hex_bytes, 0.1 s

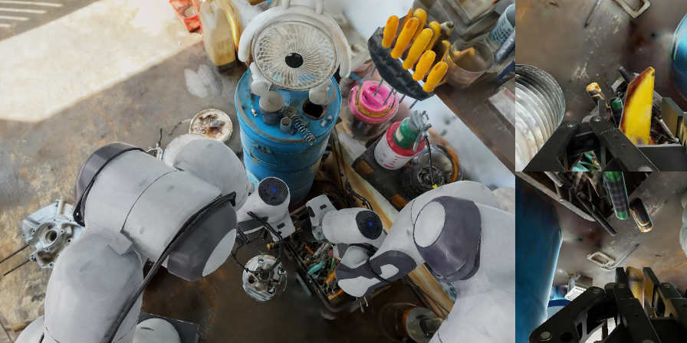R 96 1060 218, -45 88 15, -34 -1 -94, 21. L 16 1051 241, -3 100 1, 30 0 95, 56. Camera 1286, -1 93 37, 100 1 0

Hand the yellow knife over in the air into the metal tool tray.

800800800800800800FFD80F8017ED8008008005D0
